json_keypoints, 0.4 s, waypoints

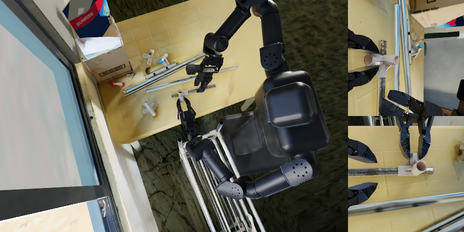R 303 -305 31, 30 23 -93, 5 -97 -22, 43. L 406 -248 21, 6 -95 -31, -100 -7 2, 27. Camera 525 188 1382, -4 -25 -97, -98 17 0
{"right": {"points": [267.6, -332.1, 142.2, 301.4, -274.2, 37.8, 304.7, -335.4, 23.8]}, "left": {"points": [399.2, -134.1, 57.8, 382.8, -249.7, 21.4, 429.5, -246.5, 20.3]}}

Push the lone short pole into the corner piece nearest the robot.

{"right": {"points": [265.6, -330.3, 140.7, 298.5, -269.9, 37.0, 301.8, -333.8, 21.7]}, "left": {"points": [399.0, -134.3, 57.7, 395.9, -249.0, 21.1, 415.8, -247.6, 20.6]}}
